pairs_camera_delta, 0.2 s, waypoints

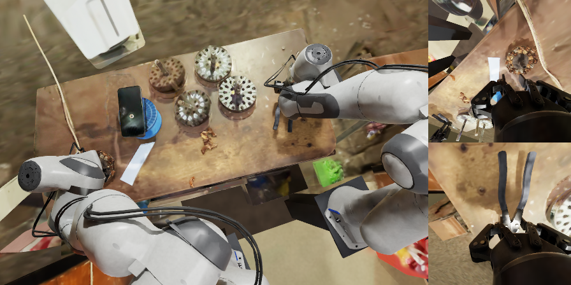R 282 -182 1136, 0 17 99, -99 -16 3, 49. L -383 86 1004, 9 3 100, -90 -42 10, 43. Camera 1133, 0 -16 -99

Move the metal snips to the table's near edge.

R: position x=-25 y=+57 z=-38 rotation rx=+0.2 ry=+2.8 rz=+17.2 grip=-40 | L: position x=+99 y=+14 z=+1 rotation rx=-4.5 ry=-0.9 rz=-6.9 grip=-1
